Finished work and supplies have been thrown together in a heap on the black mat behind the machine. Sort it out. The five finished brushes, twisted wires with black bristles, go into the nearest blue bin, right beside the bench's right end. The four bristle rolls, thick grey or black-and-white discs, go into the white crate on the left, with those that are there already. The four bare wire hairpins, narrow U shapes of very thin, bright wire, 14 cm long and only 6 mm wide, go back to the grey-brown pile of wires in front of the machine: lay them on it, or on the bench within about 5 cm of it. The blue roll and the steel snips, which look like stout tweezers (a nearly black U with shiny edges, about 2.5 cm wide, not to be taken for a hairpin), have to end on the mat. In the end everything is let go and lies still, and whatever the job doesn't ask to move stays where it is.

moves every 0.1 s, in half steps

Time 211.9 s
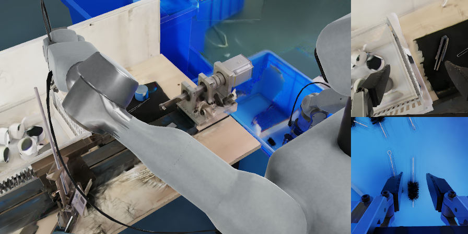C545 R620838525482598501598518491035e659696471 L425716494483588545596505526074e471616378

R453392520509488505500e546418519
R447398525512482503507
R453400534516480502507
R451402540518480503508
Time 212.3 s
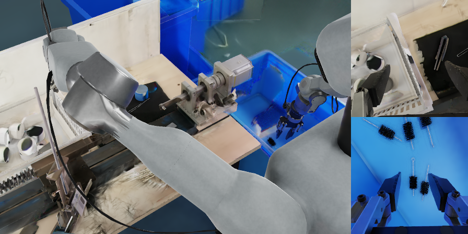C545 R612817532480598508598520505041e667683473 L425716494483588545596505526074e471616378

R447402539515480504505
R451400542516480502507
R452400545516482502505
R451400542516482502507e508452508
